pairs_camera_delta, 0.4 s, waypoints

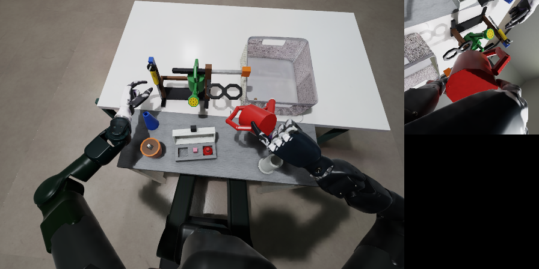R 163 -25 469, -46 -58 67, -80 -6 -60, 69, tips -15 66 176, -16 149 183, -23 96 122, -42 99 120, -60 102 115. L -206 -188 677, 78 -55 29, -62 -70 35, 34, tips -4 95 169, -6 148 179, 4 105 117, 24 109 118, 42 111 116. Camera 717, -1 -36 -93

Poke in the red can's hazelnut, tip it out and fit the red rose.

R: position x=+0 y=+0 z=+0 rotation rx=+0.0 ry=-0.1 rz=+0.1 grip=-45 index index_x=+0 index_y=+0 index_z=+0 | L: position x=+10 y=-10 z=+6 rotation rx=+0.2 ry=-0.5 rz=-1.0 grip=+8 thumb thumb_x=+0 thumb_y=+0 thumb_z=+0 index index_x=+0 index_y=-1 index_z=+0
